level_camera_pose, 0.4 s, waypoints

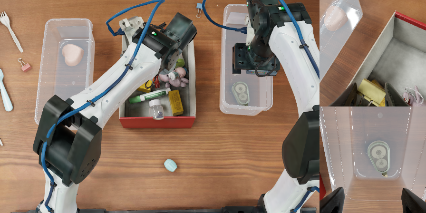R 224 764 340, 0 100 2, 100 0 -6, 57. L -70 765 379, -42 80 44, 84 15 52, 28. Camera 906, 0 95 31, 100 0 0
R556691335500600502600500494057 L482691345458580544584515552028

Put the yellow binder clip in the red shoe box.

R558694335500600502600500493058 L485691343452576544576510564000
